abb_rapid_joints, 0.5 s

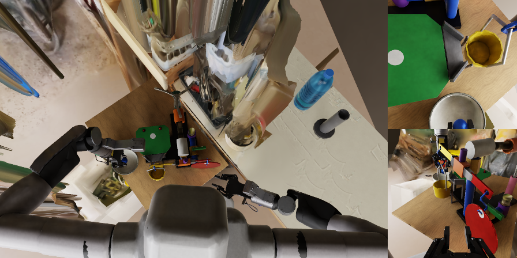R joints -8 82 -59 -119 31 -33 8, 203 -88 70, 33 91 -26, 94 -34 0, 24. L joints -40 81 64 -116 -13 30 -63, 281 273 31, -6 -25 -97, -100 -5 7, 24. Camera 46 10 1223, 30 -1 -95, 3 -100 1
T_ROB_R: MoveAbsJ [-8.4,82.3,-58.5,-119.2,31.1,-33.0,8.1], vmax, fine, tool0;
T_ROB_R: g_MoveTo 23.9;
T_ROB_L: MoveAbsJ [-40.4,81.5,64.4,-115.8,-13.3,29.7,-63.3], vmax, fine, tool0;
T_ROB_L: g_MoveTo 24.4;

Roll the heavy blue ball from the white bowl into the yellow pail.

T_ROB_R: g_MoveTo 24.4;
T_ROB_L: MoveAbsJ [-48.9,77.4,59.9,-124.0,-0.4,19.3,-74.9], vmax, fine, tool0;
T_ROB_L: g_MoveTo 0.0;
